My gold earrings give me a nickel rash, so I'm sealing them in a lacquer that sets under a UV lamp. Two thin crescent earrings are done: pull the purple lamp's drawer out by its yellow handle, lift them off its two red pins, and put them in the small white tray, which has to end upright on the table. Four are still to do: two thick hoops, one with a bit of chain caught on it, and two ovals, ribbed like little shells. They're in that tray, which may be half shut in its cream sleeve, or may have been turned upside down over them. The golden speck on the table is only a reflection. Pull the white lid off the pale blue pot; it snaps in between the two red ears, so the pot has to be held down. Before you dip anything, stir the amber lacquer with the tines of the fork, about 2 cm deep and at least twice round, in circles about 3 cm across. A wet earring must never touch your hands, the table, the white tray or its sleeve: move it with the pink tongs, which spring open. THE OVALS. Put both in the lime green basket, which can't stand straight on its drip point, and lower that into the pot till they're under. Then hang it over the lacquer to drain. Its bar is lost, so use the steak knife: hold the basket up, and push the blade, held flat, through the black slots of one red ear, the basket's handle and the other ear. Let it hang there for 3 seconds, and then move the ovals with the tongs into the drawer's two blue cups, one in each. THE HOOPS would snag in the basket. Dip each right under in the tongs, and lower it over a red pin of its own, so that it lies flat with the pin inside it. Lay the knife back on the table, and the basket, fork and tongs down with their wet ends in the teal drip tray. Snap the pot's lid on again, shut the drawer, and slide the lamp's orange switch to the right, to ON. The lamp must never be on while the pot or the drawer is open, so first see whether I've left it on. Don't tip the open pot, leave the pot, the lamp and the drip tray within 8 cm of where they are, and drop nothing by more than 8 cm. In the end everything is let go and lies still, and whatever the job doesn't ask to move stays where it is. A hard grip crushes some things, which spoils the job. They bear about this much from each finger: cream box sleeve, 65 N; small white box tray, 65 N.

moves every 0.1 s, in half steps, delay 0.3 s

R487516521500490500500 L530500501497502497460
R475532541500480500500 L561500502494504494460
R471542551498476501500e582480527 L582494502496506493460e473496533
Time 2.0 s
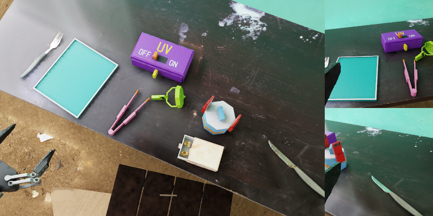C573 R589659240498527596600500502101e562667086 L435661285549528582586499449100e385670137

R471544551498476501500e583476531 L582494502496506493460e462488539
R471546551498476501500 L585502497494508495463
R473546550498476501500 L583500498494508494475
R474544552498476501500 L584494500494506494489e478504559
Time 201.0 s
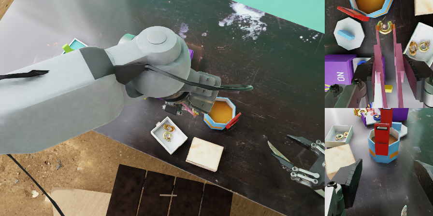C573 R570679282435546560568500573060e620626148 L512675307518597513468519407029e419587257

L436522543490464488490
L441526554491464490490e478490490
L460518535494478495490e494486494
L465520542496478495490
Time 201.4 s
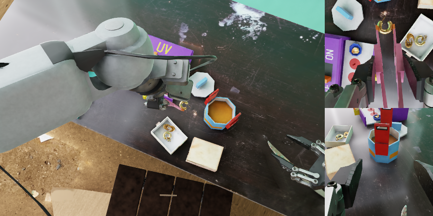C573 R570679282435546560568500573060e620626148 L503676311523597512488515402029e410585254

L469526549493474492490
L468528547493476492490e503508503
L472524544494478494490e509500503
L472522544494480495490
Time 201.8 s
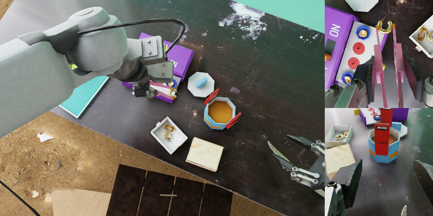C573 R570679282435546560568500573060e620626148 L496680318526596511507510401029e408584253

L475522541494480495490
L480522531494484495490
L491510517499490496490e517482501
L495512512499494498490e521474500
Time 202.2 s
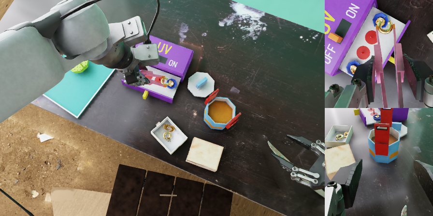C573 R570679282435546560568500573060e620626148 L490684327529595511523504403029e408586254

L490516509
L492520509500496500490
L496518507
L497518505498496499490e521486502
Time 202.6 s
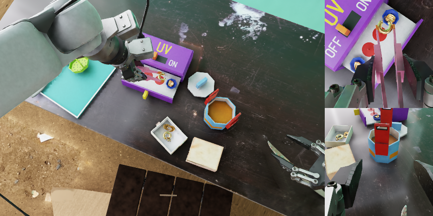C573 R570679282435546560568500573060e620626148 L488687330531594511529502404029e410586254

L496514507e528480502
L489514512501498504490
L493510511
L499506504
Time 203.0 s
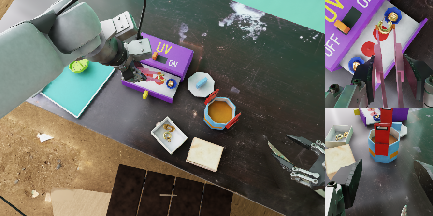C573 R570679282435546560568500573060e620626148 L488690331532594511531500405029e412586255

Le510492499
Le508490500
hold
hold
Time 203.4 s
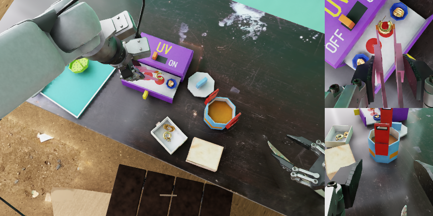C573 R570679282435546560568500573060e620626148 L487691332531594511532500405029e414585255

hold
hold
hold
hold
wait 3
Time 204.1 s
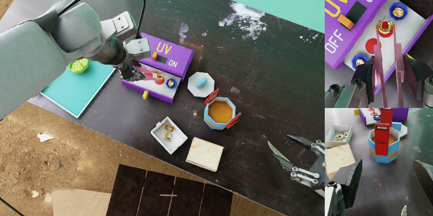C573 R570679282435546560568500573060e620626148 L487692332531594511532501405029e415584255

L500502500
L499504498
L499508498
L499510496e515486500
L499512496e519484500
L494512500
L496514499
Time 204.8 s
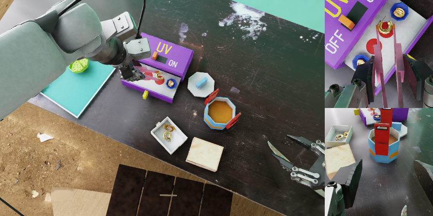C573 R570679282435546560568500573060e620626148 L487692333531594512532501405029e415584255

L498516501
L499518498e515496502
L499512498e515492500
L496506499
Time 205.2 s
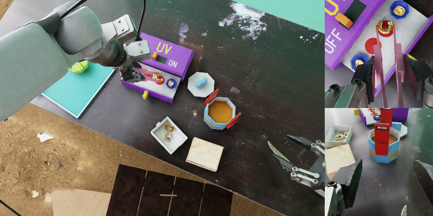C573 R570679282435546560568500573060e620626148 L487694332531594512532501405029e418582255

hold
hold
hold
L500500500500500500514
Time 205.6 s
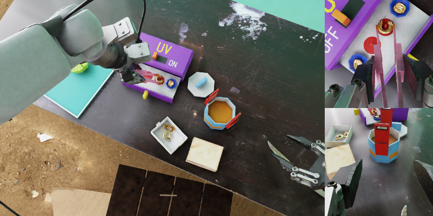C573 R570679282435546560568500573060e620626148 L487696332531594511532501405029e420582256

L500500500500500500505
hold
hold
hold
hold
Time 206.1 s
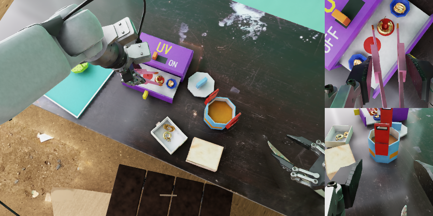C573 R570679282435546560568500573060e620626148 L487696332531594511532501405036e420582256

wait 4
L499474496
L497448490
L500442485500510500500
L502452480502520501500
L506476477504530505500
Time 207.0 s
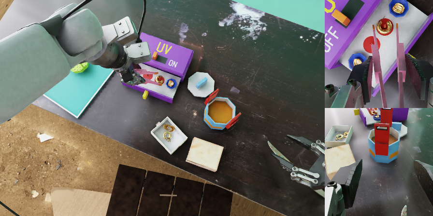C573 R570679282435546560568500573060e620626148 L487694332531594511532501405035e420580255

L511492476502538506500e529482498
L514502477502540508500e532492501
L507502481505538509500
L513498479504538505500
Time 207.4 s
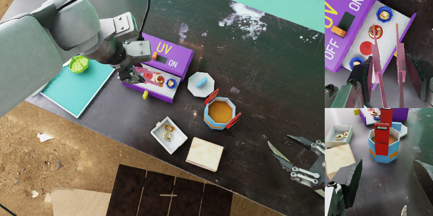C573 R570679282435546560568500573060e620626148 L488686328531595507516503401035e420574253

L514498477504538505500
L513500479504538507500
L512500478504538507500
L513500479504538507500e511508503
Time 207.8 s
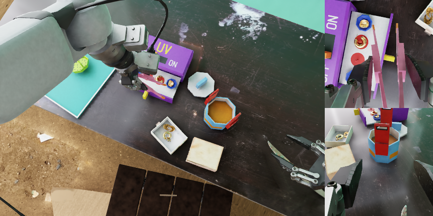C573 R570679282435546560568500573060e620626148 L491686323528596501487505401035e425573253

L510500478502538508500e507510504
L520498475501538504500
L518498478504538505500
L516500478504538505500
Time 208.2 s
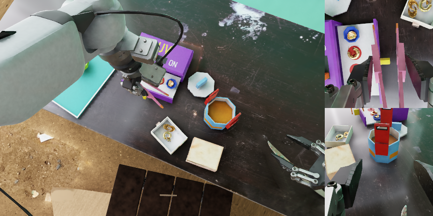C573 R570679282435546560568500573060e620626148 L493686319522597497459507409035e429573253

L516498476504540505500e511508503
L514498477504538505500e507510504
L520498475501538504500
L515502474502540506500
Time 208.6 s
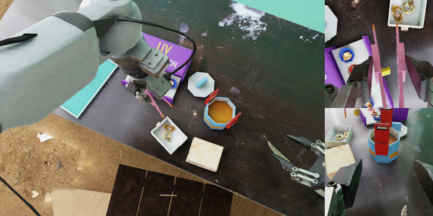C573 R570679282435546560568500573060e620626148 L496686314517598494435507424035e433574254

L518502476504540507500
L516500476504538507500e509508503
L517498474504538507500e504512505
L521500473501538504500
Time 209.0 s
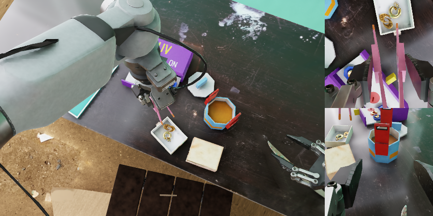C573 R570679282435546560568500573060e620626148 L499686310512599492416505446035e435574254

L515500474501536504500
L509500483501524504500
L507506489501512502500e494516506
L503512497501508502500e488524510
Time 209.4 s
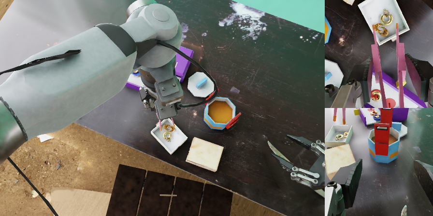C573 R570679282435546560568500573060e620626148 L502685305505600493404503471035e437575254

L504516493500506500500
L503516495500506500500
L503514495500506500500
L501512496
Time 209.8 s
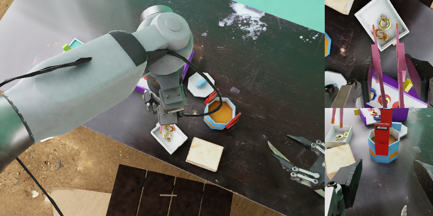C573 R570679282435546560568500573060e620626148 L503687303502600493402501481035e438577255

L501506498e492516507
L499504498e491516505
hold
hold
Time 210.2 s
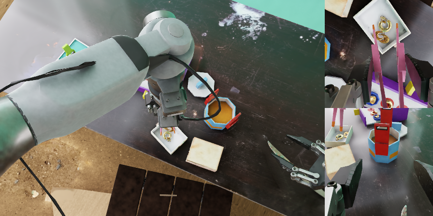C573 R570679282435546560568500573060e620626148 L504689303502600494401501484035e438579256

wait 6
L501508502
L499516502
L501522502
L500522500
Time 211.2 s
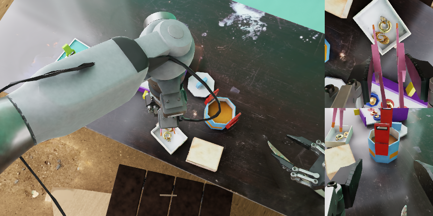C573 R570679282435546560568500573060e620626148 L503689302502600493401501484035e437580256

L500516500e492522507
L500512500e492522507
L506510498
L502512501
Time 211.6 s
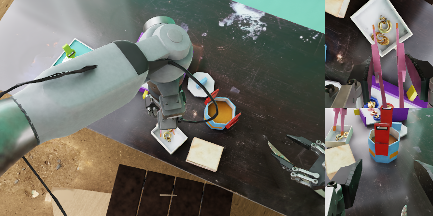C573 R570679282435546560568500573060e620626148 L503693303502600493401501484035e437582257

L502512501
L502510501
L502508501
L502506501500502500464e495512504
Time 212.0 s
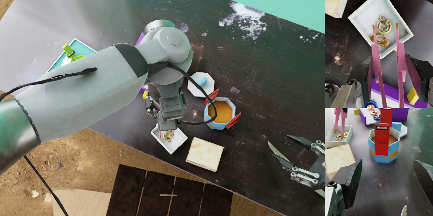C573 R570679282435546560568500573060e620626148 L503695302502600493401501484035e436585258

L502502501500502500464e495510504
L504500499499500498471
L500500500500500500471
L500500500500500500471
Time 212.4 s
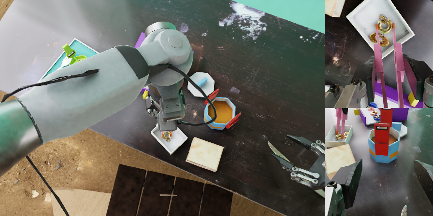C573 R570679282435546560568500573060e620626148 L503697303501600493401500484029e436587258

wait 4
L500478500
L502456501
L523442508505488496490
L541442511508476493490
L550450508508472493490
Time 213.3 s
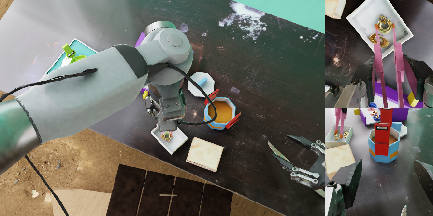C573 R570679282435546560568500573060e620626148 L503695302501600493401500484029e436586258

L557456508511470495490
L561460509510468493490
L561460507510470493490e516492497
L557464510510470493490
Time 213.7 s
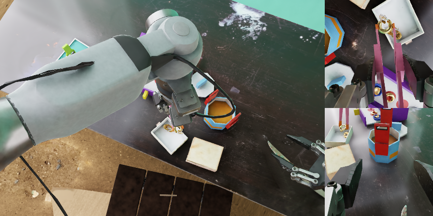C573 R570679282435546560568500573060e620626148 L510685305505600499406505467029e436581257

L560468505508470493490
L538482501505482496490
L535486506507484496490
L534490508507478496490
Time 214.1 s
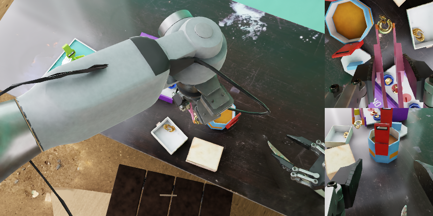C573 R570679282435546560568500573060e620626148 L521678307509599508416512446029e440579256

L537492503505482496490e513512502
L530500503505486496490e508518506
L523510501503488495490
L518512499503490497490
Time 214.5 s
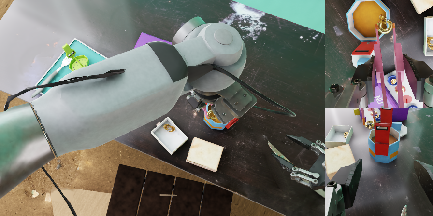C573 R570679282435546560568500573060e620626148 L528675308510599514425516436029e444578255

L516510499501492498490
L516510497501494498490
L515510500502492499490
L515508500502492499490e504520505
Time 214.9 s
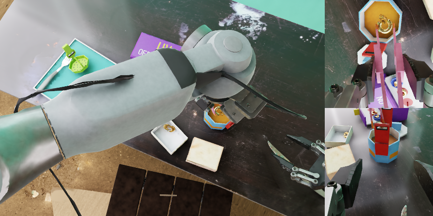C573 R570679282435546560568500573060e620626148 L532676309510598518432520430029e445581256

L514506498e500522506
L508504498
hold
hold
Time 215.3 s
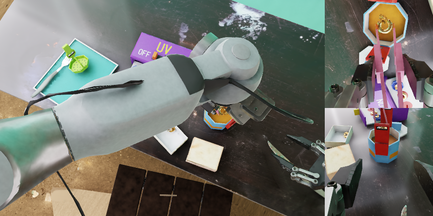C573 R570679282435546560568500573060e620626148 L534678309510598520435521427029e447583256

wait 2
L498520501
L498538501
L498532499
L498530499
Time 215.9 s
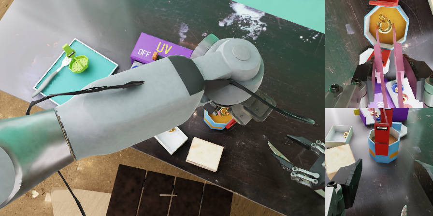C573 R570679282435546560568500573060e620626148 L535679309511598519436522427029e447585257

L500528500
L499530498
L499526498e498528507
L500520500e495528506
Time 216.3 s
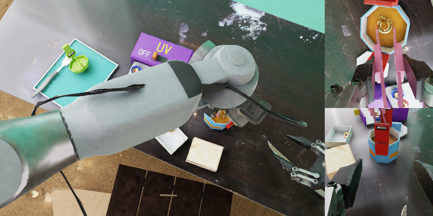C573 R570679282435546560568500573060e620626148 L535685309511598519436522427029e447588258

L503518495
L502516499
L501514502
L500512500
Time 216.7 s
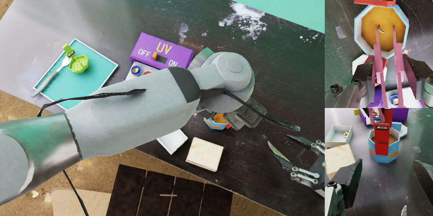C573 R570679282435546560568500573060e620626148 L534690309510598519435521427029e446593258

L502504499
L500498500
hold
Le498510501
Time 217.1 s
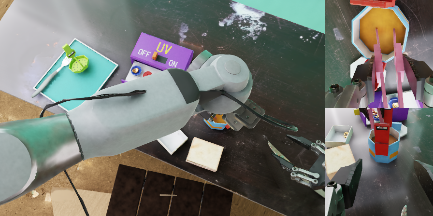C573 R570679282435546560568500573060e620626148 L535692309511598519436521426029e446594259

Le499510502
L503502497
hold
hold
hold
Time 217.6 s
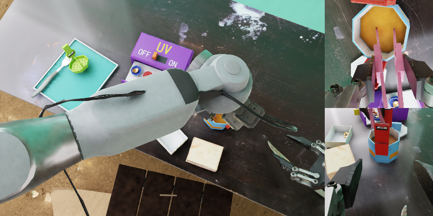C573 R570679282435546560568500573060e620626148 L534692309510598519436521426029e446595259

L500476500
L502450499
L500432500502498499490
L496430499
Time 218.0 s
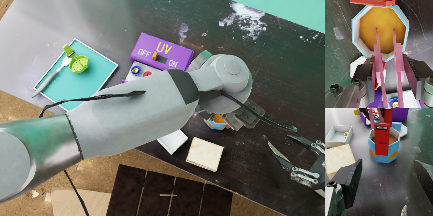C573 R570679282435546560568500573060e620626148 L534691309510598519436521426029e446594259

L468454485498488499490
L446476475495478497490
L447492476494482500490
L449496482494482500490
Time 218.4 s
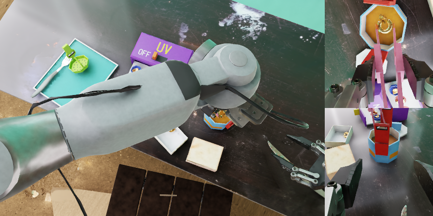C573 R570679282435546560568500573060e620626148 L534681308510598520436521426029e445589258

L438498488493476498490
L441500493495478497490
L447504510493480498490
L447506525491476499490
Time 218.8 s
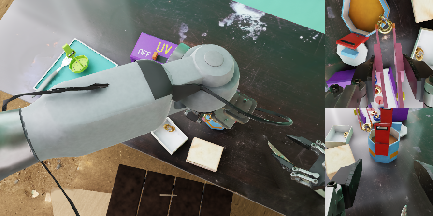C573 R570679282435546560568500573060e620626148 L522678304507598517450518415029e434587258

L447506533493476498490e478488496
L452506540495476497490e488486495
L447506552496476501490
L451506553496478501490
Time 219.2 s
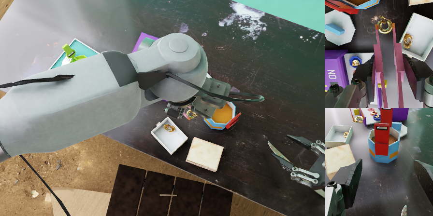C573 R570679282435546560568500573060e620626148 L511679306507599513465514408029e426587258

L454508549494478500490
L453510552493476498490
L457508551495478497490e508496500
L456508549493478498490e515494500
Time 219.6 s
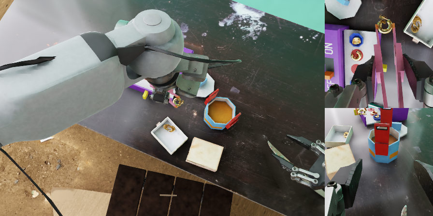C573 R570679282435546560568500573060e620626148 L502681315505599510479511403029e424586257

L449506559496478501490
L458506553496480501490
L461510545496480499490
L470508538496482499490
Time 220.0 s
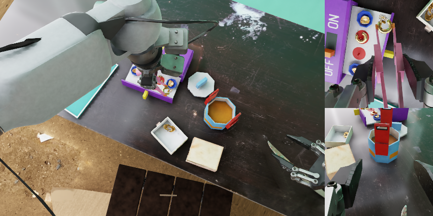C573 R570679282435546560568500573060e620626148 L494682324506600506494506400029e425587258

L467506537496484499490e526504503
L476506530496488499490e528500502
L476504524499492502490
L484508517500494500490
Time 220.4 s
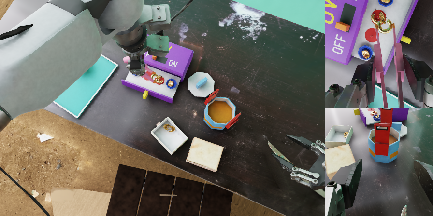C573 R570679282435546560568500573060e620626148 L487684332506600503507503400029e428590259

L492514509
L496516507498496501490
L496512507e519500500
L496512507500496500490e516498499
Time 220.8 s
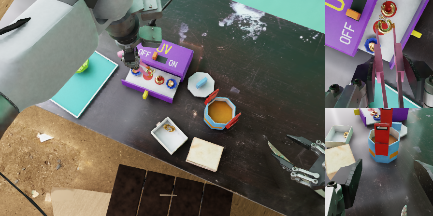C573 R570679282435546560568500573060e620626148 L483685337506600502512502401029e432591259

L486512510
L490508509
L497506503
hold
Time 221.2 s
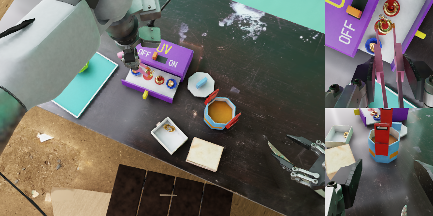C573 R570679282435546560568500573060e620626148 L482688338506600502515501401029e434592259

hold
hold
L504504499
L506508498
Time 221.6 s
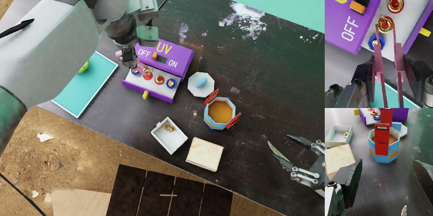C573 R570679282435546560568500573060e620626148 L481689339506600502515501401029e434593259

L504510499
L502508499
L500508500
L500508500
L502512499e513498500
L502514499e515500500
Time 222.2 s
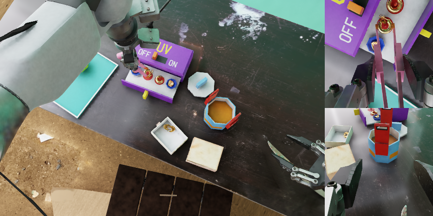C573 R570679282435546560568500573060e620626148 L482690338505600502515501401029e435593259

L494514502
L497508503
L500504500
hold
